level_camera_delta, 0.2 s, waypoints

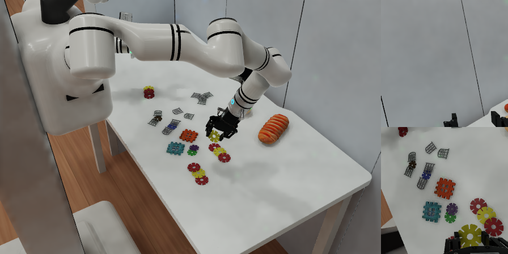R 77 802 893, -37 90 23, 92 39 -2, 39. L -37 711 1272, 99 6 9, 7 16 -98, 58. Camera 909, 0 65 76, 100 0 0

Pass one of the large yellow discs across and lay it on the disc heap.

R475466507509514521489 L484486455497527500499
